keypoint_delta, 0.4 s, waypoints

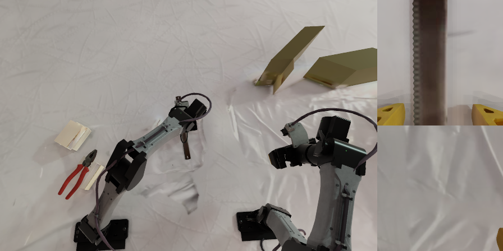R 335 685 192, -11 95 31, 95 1 31, 93. L -26 873 381, -7 91 40, 99 1 15, 50. Camera 886, 0 92 39, 100 0 0

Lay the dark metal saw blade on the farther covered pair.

R500500500496500499504500501 L498503500454500491544500504
